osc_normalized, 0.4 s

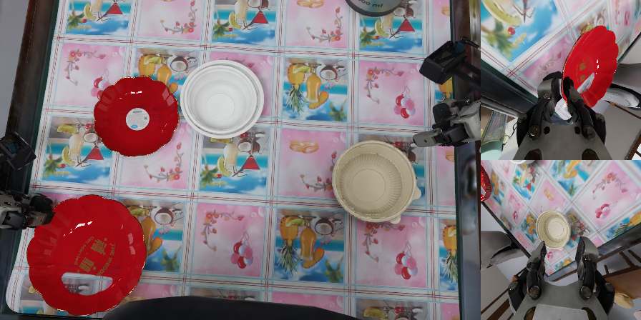R 475 -293 168, 5 52 -85, 67 -65 -36, 59. L 315 339 45, 3 -62 -78, -49 -69 53, 2. Camera 186 -11 1020, 25 2 -97, 7 -100 0

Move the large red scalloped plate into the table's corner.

[0.000, 0.000, 0.000, 0.000, 0.000, 0.000, 0.00, -0.012, -0.146, 0.159, 0.002, 0.006, -0.002, 1.00]
